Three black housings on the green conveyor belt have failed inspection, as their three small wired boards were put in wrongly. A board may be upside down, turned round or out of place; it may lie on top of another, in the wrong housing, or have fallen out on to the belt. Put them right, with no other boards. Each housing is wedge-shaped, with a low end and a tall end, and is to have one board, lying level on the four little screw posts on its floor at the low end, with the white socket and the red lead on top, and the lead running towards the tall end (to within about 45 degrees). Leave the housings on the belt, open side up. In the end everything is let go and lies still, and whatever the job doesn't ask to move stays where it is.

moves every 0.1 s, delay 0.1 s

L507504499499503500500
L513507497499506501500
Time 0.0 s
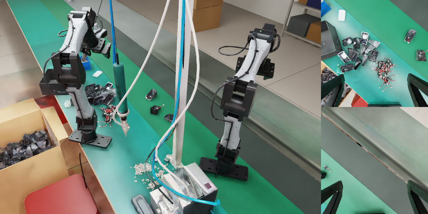C538 R599644492518586548595498468098 L425644537511589545597502474098

L525514495498510501500
L533518494499513501500
L537518493500512501500
L537515494502511500500
L536513495503508500500
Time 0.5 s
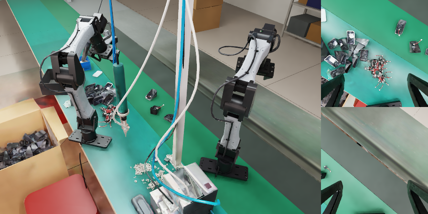C538 R599644492518586548595498468098 L437652535517591538591501458098

L535514497503507499500
L536515497503506499500
L536516497503506499500
L525509500503503499500
L526509501503503499500
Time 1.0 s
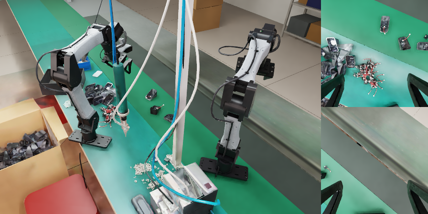C538 R599644492518586548595498468098 L453660531522592534583501444098

L529512501502504499500
L536519498501506499500
L528517499500504499500
L527516501501504499500
L530515501502505499500
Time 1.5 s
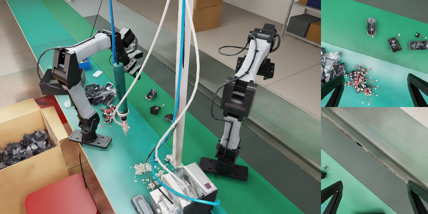C538 R599644492518586548595498468098 L465666529526591532577500436098

L532517500502506499500
L534518498501508499500
L530516500501508499500
L527513501501508499500
L518508501501505499500
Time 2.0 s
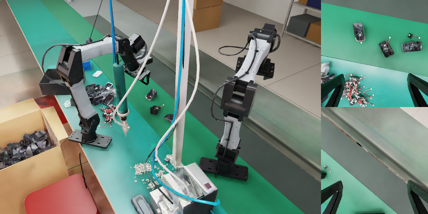C538 R599644492518586548595498468098 L476672528529591529570501429098

L515507500501505499500
L514507499501506499500
L515509498501507499500
L514510498500507500500
L511508498500506499500
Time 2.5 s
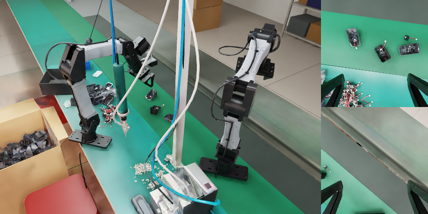C538 R599644492518586548595498468098 L482675528531591529566501425098

L511506498500505499500
L511506498500505499500
L512506497500505499500
L511507498499505499500
L508505498499504499500
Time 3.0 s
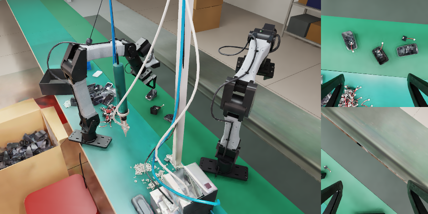C538 R599644492518586548595498468098 L485676528533590528563501422098

L505504498499503500500
L504503498
L504503498
L504503498
L503503499
L502501499
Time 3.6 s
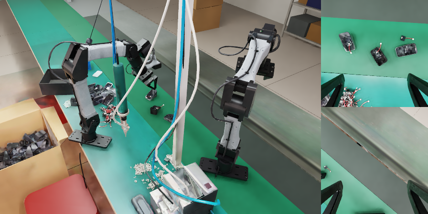C538 R599644492518586548595498468098 L486678527533590526561501421098

hold
hold
hold
L501504501500504503500
L502508502500507506500
L505517503500513510460
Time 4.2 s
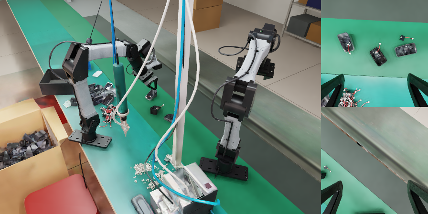C538 R599644492518586548595498468098 L487679527533591525559501419098

L507520504501517512460
L509525507501520513460
L509529510501521513465
L505520509502516510474
L505522510502516509491
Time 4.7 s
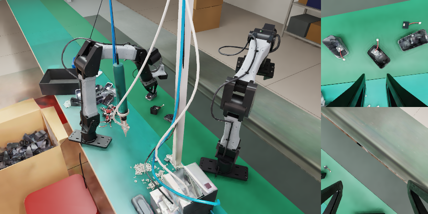C538 R599644492518586548595498468098 L490692529523596516540506408029

L507522512502517508500
L508519513502514507500
L508523511501516508500
L506520510501516508500
L506515509501514507500
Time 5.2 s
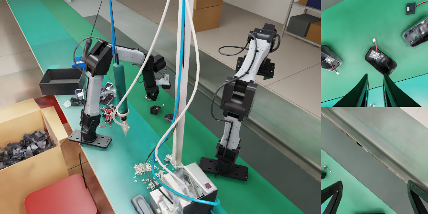C538 R599644492518586548595498468098 L492703531515598509520506402024

L505514506501515507500
L503511504500514507500
L503509503500514507500
L500507503499511507500
L497506501499510507500
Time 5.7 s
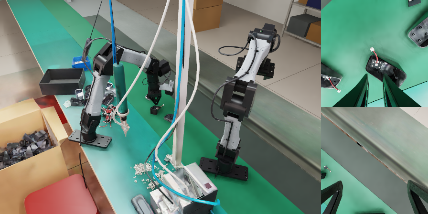C538 R599644492518586548595498468098 L496711533510599506501506400024

L496505500498509507500
L496505499498509507500
L496505499498509507500
L495505498498509507500
L495504498497508508500
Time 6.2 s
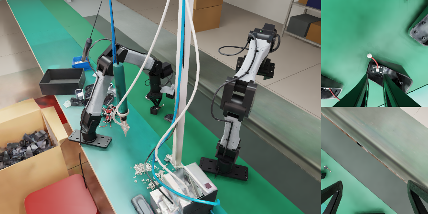C538 R599644492518586548595498468098 L496714534506600504489504401024

L495501499498506506500
L494499499499504505500
L493498498499502505500
L493497498499501504500
L493497498499500504500
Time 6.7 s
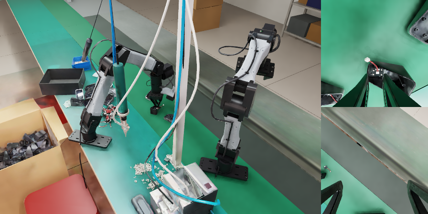C538 R599644492518586548595498468098 L497715534504600503483503401024

L494497499499500504500
L495497499499499503500
L497498500
L497501499
L498501499
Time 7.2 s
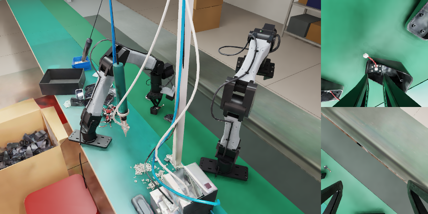C538 R599644492518586548595498468098 L495714533501600502483502401024

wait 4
L500503501
L499505502
L498507502
L498509501
L498511500
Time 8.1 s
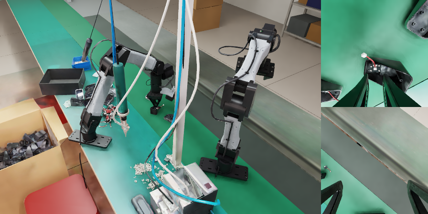C538 R599644492518586548595498468098 L495715533501600502483502401024

L497513499
L497512499
L497510499
L497508499
L497507499
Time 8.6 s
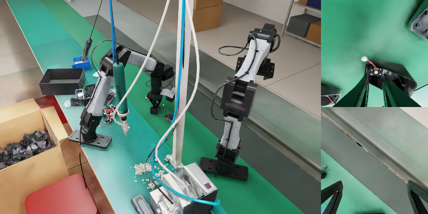C538 R599644492518586548595498468098 L496717534501600502483502401024

L496506499
L496506499
L496505499
L498503500
hold
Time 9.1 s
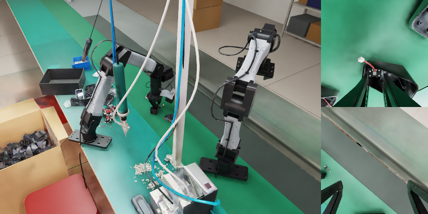C538 R599644492518586548595498468098 L495718533501600501483502401024

hold
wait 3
L499502499
L500504499
L500504500
L501503500
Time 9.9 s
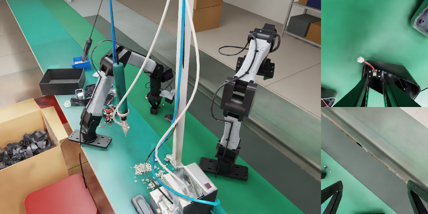C538 R599644492518586548595498468098 L494719533501600501484502401024

L501502500
hold
hold
hold
L500501500500500500493
L500501500500500500493
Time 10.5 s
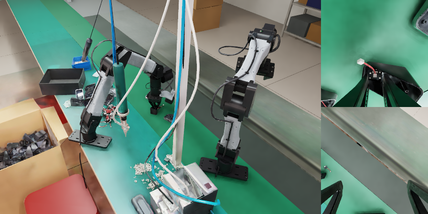C538 R599644492518586548595498468098 L495720533501600502484502401021

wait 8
L500498500
L501496500
L501493501
L502490501
L502486501
L502481501
L503473501
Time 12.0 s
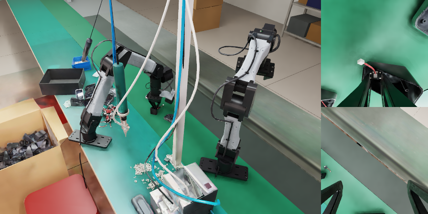C538 R599644492518586548595498468098 L494719533500600501484501401019

L504466500
L511460490501505499500
L517456480501509499500
L523461470501514499500
L528466464502518498500
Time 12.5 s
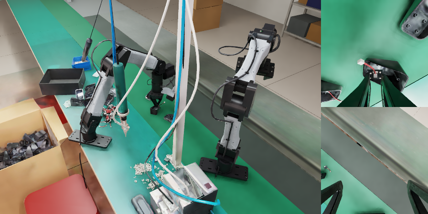C538 R599644492518586548595498468098 L497713531499600500480500402019

L522472471502515498500
L520479475502516497500
L521482480502516496500
L519485484502514496500
L517490487502515496500
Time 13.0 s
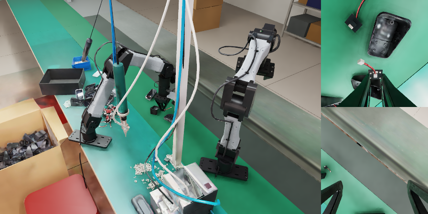C538 R599644492518586548595498468098 L505711519498600499460499409019

L516495489502515496500
L514499493502514496500
L511500495502511497500
L508503496501511498500
L505506496501510499500
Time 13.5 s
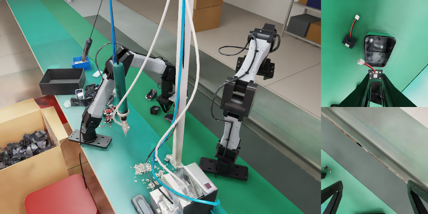C538 R599644492518586548595498468098 L510711516501600501446501416019

L504507496500511500500
L504507495500511500500
L504506496501511499500
L504505496501510499500
L504502497501508499500
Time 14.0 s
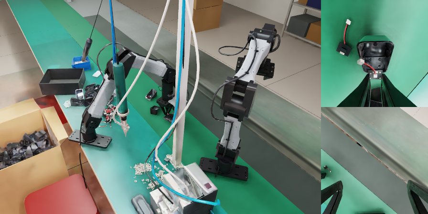C538 R599644492518586548595498468098 L510715515500600501436501423019

L505498498501505498500
L504497498501503499500
L503497497
L502497497
L502497497
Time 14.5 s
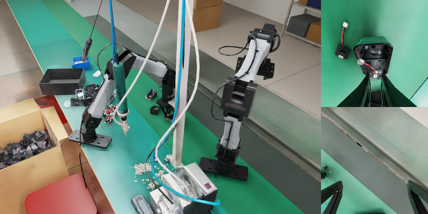C538 R599644492518586548595498468098 L510715515501600501433502425019

L502497498
L501497499
L501497501
L500497501
L500497501
L501497501
L501497501
L501497501
L501497500
L501497500
L501497501
L501500502
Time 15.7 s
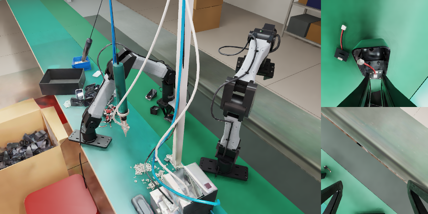C538 R599644492518586548595498468098 L511715515501600501432501426019

L500503502
L500507503
L500510503
L500510502
L499513501
L498516501
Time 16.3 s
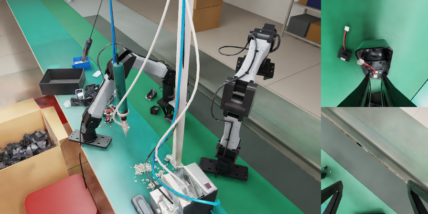C538 R599644492518586548595498468098 L512715515502600502432503427019

L497517500
L496516500
L496515500
L495515499
L495515499
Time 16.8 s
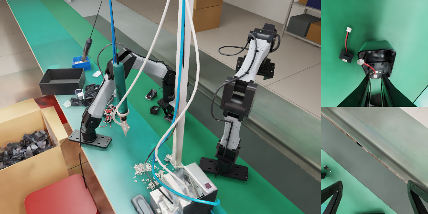C538 R599644492518586548595498468098 L512716515503600503432504427019

L495515499
L495512499
L498507500
L499501501
hold
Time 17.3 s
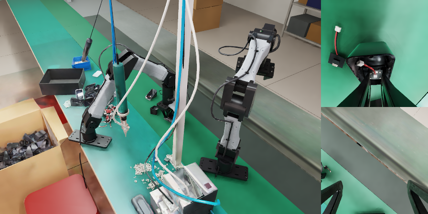C538 R599644492518586548595498468098 L511720515501600502432502427019

hold
hold
L500500501500500499504
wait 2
L501498500
L501497499
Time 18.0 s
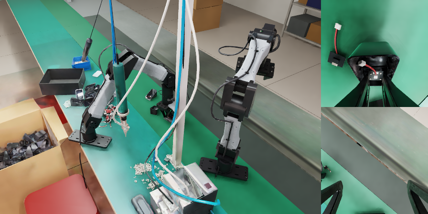C538 R599644492518586548595498468098 L511720515501600502432502427022

L501497499
L501498499
L501498499
L501498499
L501498499
L501498499
L501498499
L501498499
L501498499
L501498499
L501498499
L501498499
L500498500
L500498500
L501497500
L501495500
L501494500
L502492501
L503490501
L503488502
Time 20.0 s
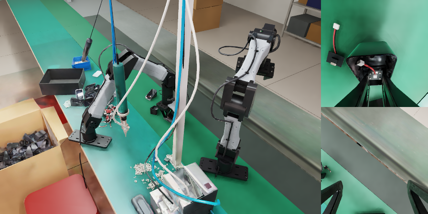C538 R599644492518586548595498468098 L510720515501600501432501427022

L503487502
L502486501
L502483501
L502479502
L501475504501495498500
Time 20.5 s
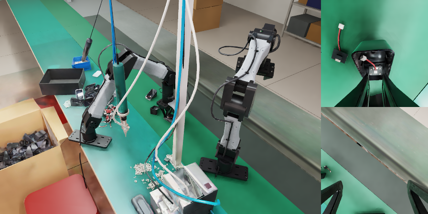C538 R599644492518586548595498468098 L511716515500600501432501427022

L500472506502490498500
L494471512503482497500
L490472519504476496500
L483478530505472495500
L479485537505470495500
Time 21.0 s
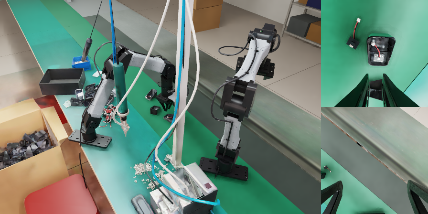C538 R599644492518586548595498468098 L510707518504600503443505418022

L476494541505470495500
L476500542505470495500
L478502543505470494500
L481500544506471493500
L482499545506471492500
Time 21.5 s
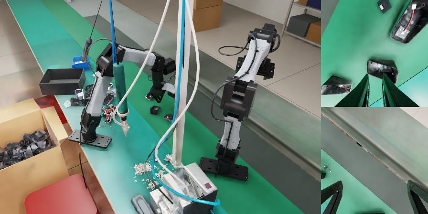C538 R599644492518586548595498468098 L499705532507599507476509403022

L482498545506471492500
L483498543506471491500
L484498541505471491500
L485500538505471490500
L487501536505471489500
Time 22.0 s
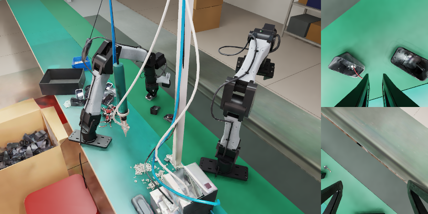C538 R599644492518586548595498468098 L490705547511598514511513401022

L489505532504471489500
L492506529504472488500
L498504522504479490500
L500507518503479490500
L501507517503479489500
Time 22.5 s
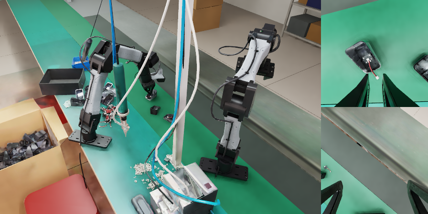C538 R599644492518586548595498468098 L485708555515597520543512411022

L500508515503481490500
L500508514503480490500
L502506514504481490500
L503505513504481490500
L502501512504485492500
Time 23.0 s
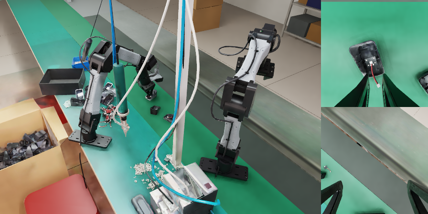C538 R599644492518586548595498468098 L484713556518596522560507420022

L502500512504483491500
L502501512504481490500
L502502510504482490500
L502501511504483491500
L502497512504488492500
